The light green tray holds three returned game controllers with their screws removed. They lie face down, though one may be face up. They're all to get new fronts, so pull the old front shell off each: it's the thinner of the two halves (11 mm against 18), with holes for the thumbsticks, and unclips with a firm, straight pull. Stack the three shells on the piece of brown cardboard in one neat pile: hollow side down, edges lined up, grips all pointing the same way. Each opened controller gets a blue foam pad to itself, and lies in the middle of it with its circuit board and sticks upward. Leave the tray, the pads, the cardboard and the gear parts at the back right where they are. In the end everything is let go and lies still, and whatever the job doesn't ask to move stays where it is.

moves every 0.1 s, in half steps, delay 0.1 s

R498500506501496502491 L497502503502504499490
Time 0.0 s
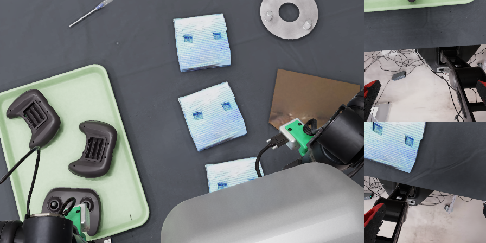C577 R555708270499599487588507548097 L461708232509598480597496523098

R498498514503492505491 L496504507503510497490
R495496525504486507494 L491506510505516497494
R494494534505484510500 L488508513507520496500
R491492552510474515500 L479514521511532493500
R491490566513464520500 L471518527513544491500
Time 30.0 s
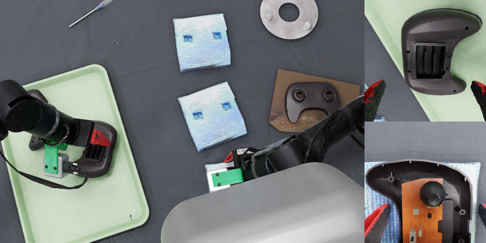C577 R526745273467594494483500598087 L451731294531595493407532518087

hold
hold
R504488501 L505518497500502500500
R510476501 L511534493500504500500
R516458503 L517546491
R522446509 L523548492
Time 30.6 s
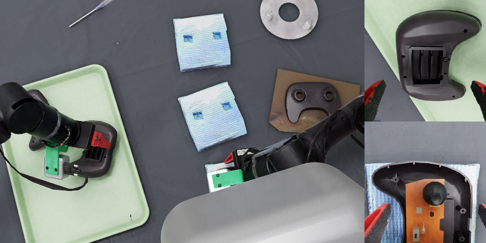C577 R526741271466594493482501598087 L452735293530595493407531520087

R521450513 L520536497
R519460514 L515526498
R512478510 L508514500
R508490507 L506508500
R508498502 L506504500
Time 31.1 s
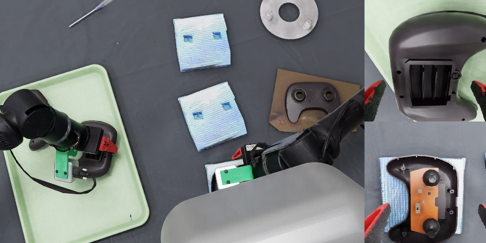C577 R529734273466594494482500598087 L454741292530595492407531520087

R508498502 L506502502
R506498502 L506502500501500498460
R506498502 L504502499501500498460
R504500501 L502502499500500500460
L498502499500500500460
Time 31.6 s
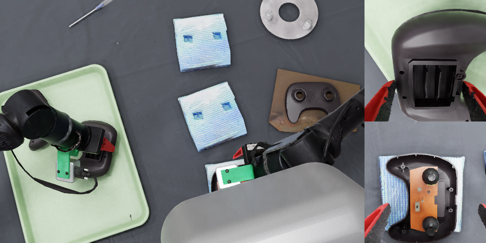C577 R529733273467594494482500598087 L455741292531595492407532520066

L500502500500500500460
L500502500500500500460
hold
R500494515497496510500 L500478500
R497488530494494519500 L502454501498498499490
R502480563491494529500 L516432509495480488490
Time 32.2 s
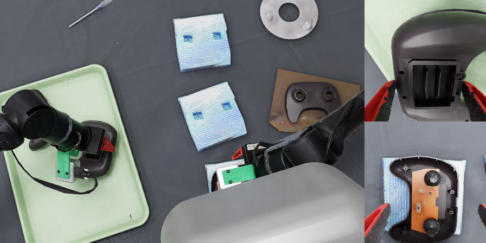C577 R528732274460591490478501598087 L455739291531595491407533519066

R504476585489494536500 L527420521494466479490
R509472605488496540500 L537440523493458475490
R511470610485498544500 L541460525491454474490
R509468611484500545500 L546472522486454471490
R508470607484502547500 L546474520484454468490
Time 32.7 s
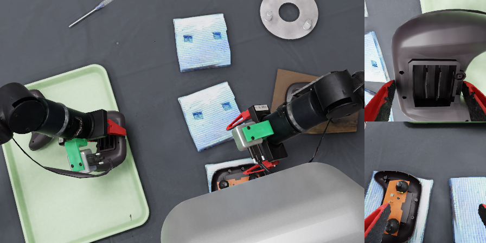C577 R527724292431567471464503593087 L465727297552585499416552483066

R506470600484504547500 L546476520481456467490
R504472593482508547500 L544478519479458467490
R504472585480510546500 L544478521476458468490
R504474576478512548500 L546478520475460465490
R496476562478510546500 L548476521473464465490
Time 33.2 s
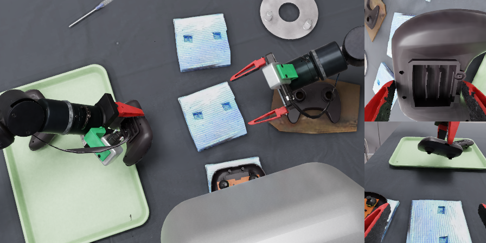C577 R528713314409525467466499594087 L477722302573568508447564444066

R485480550479508542500 L551478519471466464490
R465490525485504529500 L552476522472468462490
R449498504491502516500 L553476520470468462490
R453500488498500508500 L550478521466470461490
R466504488 L550478521466474461490
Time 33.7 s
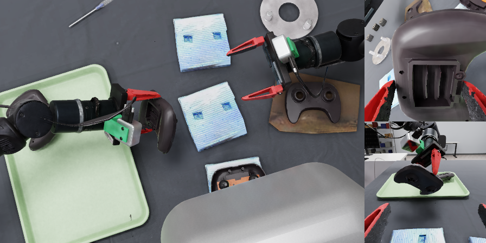C577 R522709320405500470470501595087 L489717307588544517488556418066

R481504492 L550478521466478459490
R489502495 L553476520464480458490
R491502495 L552478522463482458490
R492502498 L553476520463486458490
R494502498 L553478520464488458490
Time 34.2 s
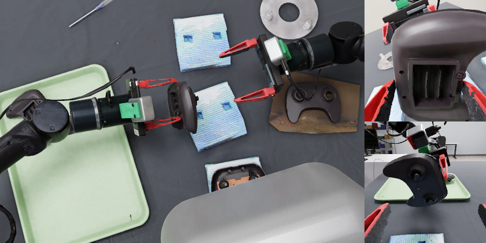C577 R521709320404500470470501596087 L500712312596517524519525405066

R494504498 L551478519468490461490
R494504498 L541484516474492469490
R496502499 L532484512480494475490
L517488507489498486490
L508492502
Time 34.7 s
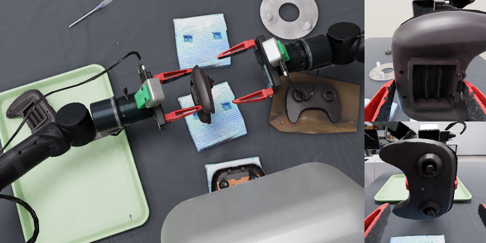C577 R520709319405500470470501595087 L508710315596500529529500404066

L501492502
L499492502
L501492502
L502492501
L502492501
L499494502
L499494502
L499496502
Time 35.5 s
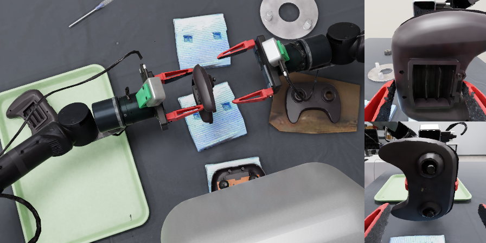C577 R520709319405500470470501595087 L508709315596499528528500404066

hold
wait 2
R483502493
R464502487501504502500
R453500482
R451498475
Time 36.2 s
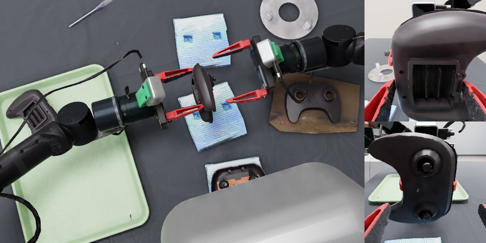C577 R515710319404500473473500596087 L508709315596499528528500404066

R463498483
R473496486
R486496492
R492496493
R497498495
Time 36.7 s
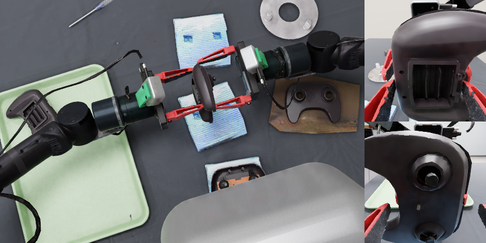C577 R509710317404500472472500596087 L508709315596499528528500404066

R497498497
R497496495500498500460
R499498496500498500460
R499498498500498500460
R500498500500500500460
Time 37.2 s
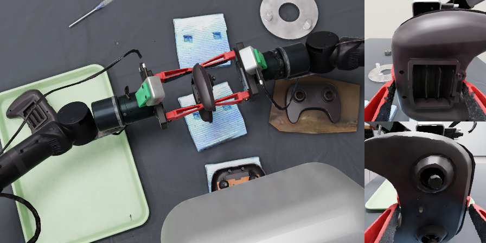C577 R509710316404500472472501596069 L508709315596499528528500404066

R500500500500500500460
R501500498500500500460
R510500503
R519500506
R531500509
R540500512
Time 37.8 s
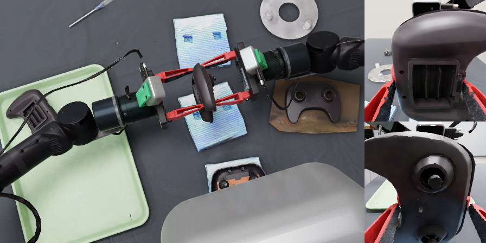C577 R510710316404499472472501596069 L509709315596499528528500404066

R549500517 L496502501
R560504524 L491504502
R551506526 L486506504
R534508525501506496490 L486508506
R512502508 L504500499
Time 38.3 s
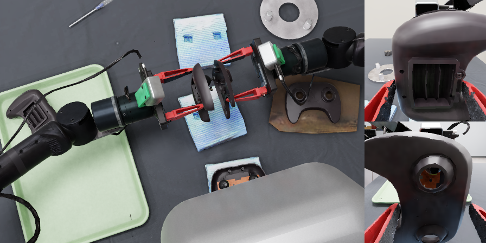C577 R519710319404499472472500596069 L506710316596500530530500404065

R503500503 L514496496
R503502503 L514496496
R503502503 L509496497
R503502503 L505498497
hold
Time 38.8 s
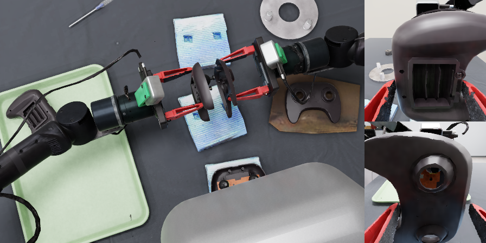C577 R519710319404499471471500596069 L508709316596499529529500404065

hold
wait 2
R506502500502502494490
R512506501501502490490
R526510504504502480490
R534514504505504475490
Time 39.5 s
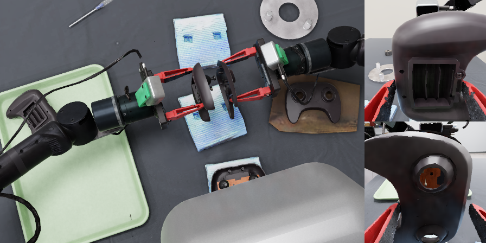C577 R521712318404507472472504596069 L508709316596499529529500404065

R552514509511506464490
R566520511512508452490
R575520514515510448490
R577518515516508446490
R577518515516508446490
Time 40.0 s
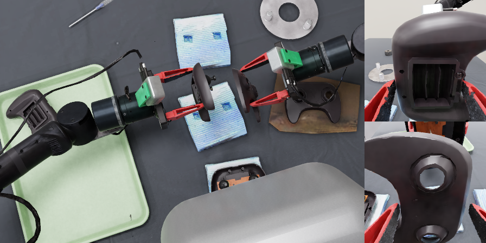C577 R535720318415548478480509598069 L508709315596499529529500404065

R573518513516506446490
R572518511515506448490
R570518510513506448490
R570518510512504447490
R566520509514504446490
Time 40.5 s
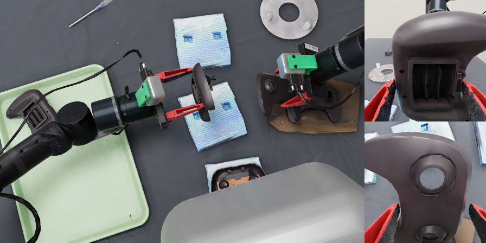C577 R555728320448585488491508599069 L508709315596499529529500404065

R562520508512504445490
R558520503512502447490
R551530503510502451490
R549542502508502452490
R528554498505500470490
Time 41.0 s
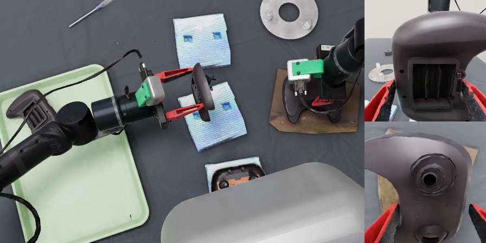C577 R571734323489599498499501600068 L508709315596499529529500404065

R508562494500498485490
R500546492
R498526493
R495512496
R496508501
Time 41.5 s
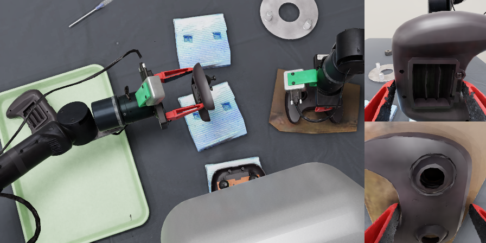C577 R575743322500600499500501600068 L508709315596499529529500404065

R496506501
R496506499
R494504500502500501521
R494502500502500501521
R494502500499498502518
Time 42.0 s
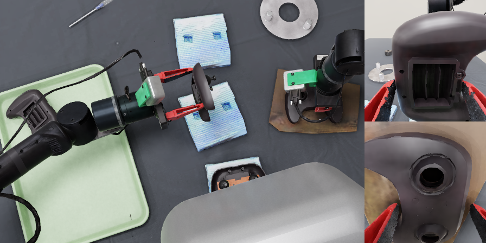C577 R575744322501600500500500600085 L508709315596499529529500404065

R494502498
R496500499
hold
hold
R498478499
R498456499
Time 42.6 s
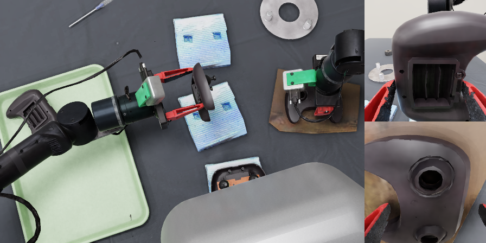C577 R574744322500600499499501600088 L508709315596499529529500404065

R480436503499498518500
R469428507498498535500
R464440510496498547500
R462456509495498553500
R462468508492498554500
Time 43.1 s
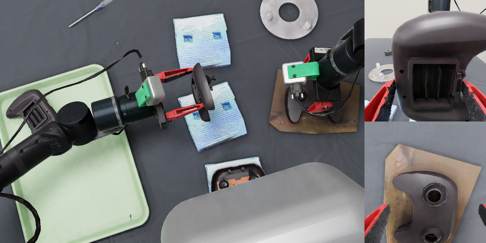C577 R562730321468595493492504600088 L508709315596499529529500404065

R464472508493500552500
R465474506491500552500
R462476501491500552500
R462478503489500551500
R460480501489498551500
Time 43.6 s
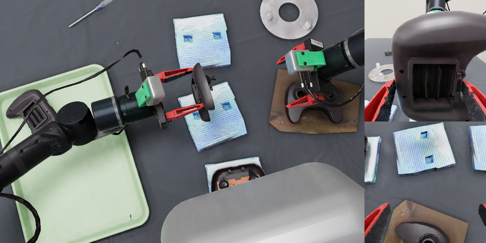C577 R550723321431571486484504599088 L508709315596499529529500404065

R458482502487498552500
R452482498487498552500
R449482497487498552500
R445482494487496552500
R444480492485492552500
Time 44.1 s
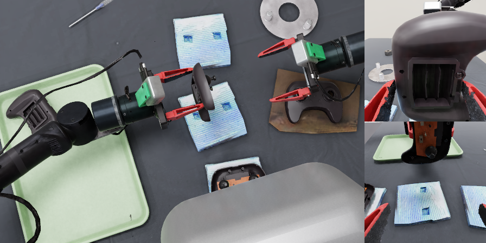C577 R538714322405525479478501598088 L508709315596499529529500404065

R440480491487492552500
R428478489488492553500
R417476484487492550500
R419482478490492533500
R426486476494494515500
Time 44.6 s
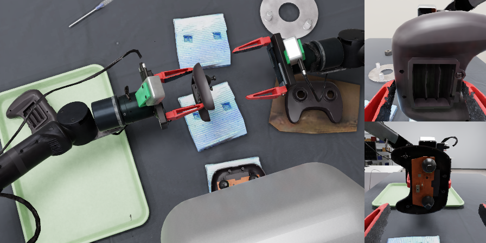C577 R523708320405484473473499596088 L508709315596499529529500404065

R458490486498498506500
R485494495
hold
hold
hold
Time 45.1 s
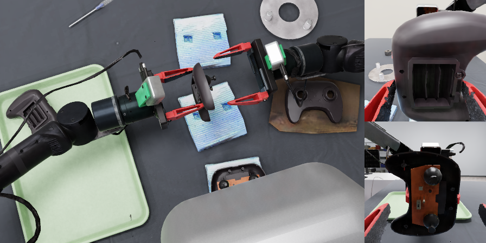C577 R517707318406481472471499596088 L508709315596499529529500404065

R476496495498498499500
R453492488496496499500
R443488481
R446486480
R460488486
R472490490
